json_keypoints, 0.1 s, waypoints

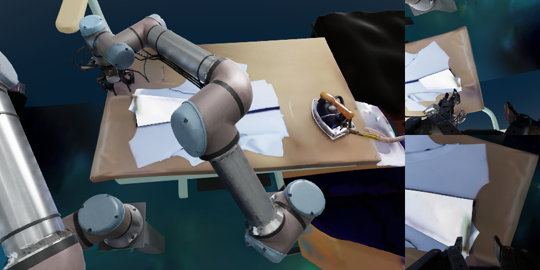R 508 303 171, 0 -1 -100, -26 96 -1, 54. L 294 499 463, 48 -13 -87, 26 97 0, 88. Camera -177 8 958, 49 -2 -87, -7 -100 -1
{"right": {"points": [507.9, 303.6, 290.9, 517.4, 266.9, 171.1, 497.8, 338.6, 170.6]}, "left": {"points": [236.3, 514.6, 567.4, 307.7, 551.5, 463.3, 280.0, 447.5, 463.1]}}

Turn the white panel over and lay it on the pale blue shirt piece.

{"right": {"points": [507.6, 303.1, 344.9, 520.8, 254.5, 225.0, 494.4, 351.0, 224.7]}, "left": {"points": [235.8, 515.7, 567.5, 307.4, 552.3, 463.3, 279.5, 448.3, 463.3]}}
